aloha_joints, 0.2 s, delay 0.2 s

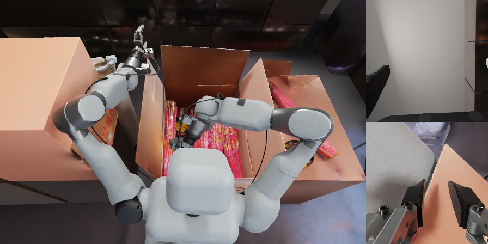R joints 80 69 -99 112 109 -23 -69, 140 84 1031, -68 41 -61, 73 43 -53, 29. L joints 99 64 -42 -86 -59 2 -34, 795 277 1198, 99 -9 9, 8 -1 -100, 100. Camera -105 34 1861, 51 2 -86, 6 -100 1
[1.736, 1.115, -0.730, -1.505, -1.034, 0.039, -0.589, 1.00, 1.392, 1.205, -1.723, 1.955, 1.905, -0.396, -1.209, 0.29]

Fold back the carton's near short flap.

[1.736, 1.115, -0.730, -1.505, -1.034, 0.039, -0.589, 1.00, 1.393, 1.205, -1.755, 1.877, 1.854, -0.390, -1.290, 0.97]
